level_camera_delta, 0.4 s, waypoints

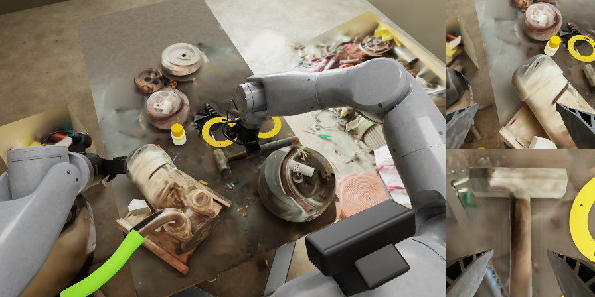R 65 814 523, -9 100 -4, -36 0 93, 57. L -276 593 330, -4 83 55, 99 -3 12, 83. Camera 867, 0 84 55, 100 1 0

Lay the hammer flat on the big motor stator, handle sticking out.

R499535497500500500499
